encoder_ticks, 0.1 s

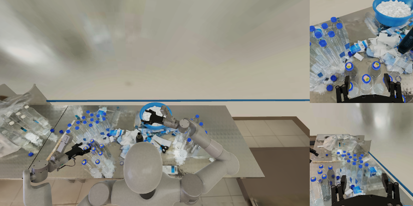R joints 82 61 -58 -119 91 23 14, 400 19 445, 35 94 -3, 93 -34 14, 71. L joints 70 47 -106 -122 -58 57 -64, 258 418 300, 75 -33 -58, -40 -91 1, 71. Camera -119 -23 1115, 69 -3 -72, -2 -100 2
2985,2740,1383,699,3083,2308,2203,71,2845,2584,837,654,1393,2697,1317,71

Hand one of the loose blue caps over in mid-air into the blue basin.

3079,2577,1252,769,3092,2238,2111,71,2845,2584,837,654,1393,2697,1317,71
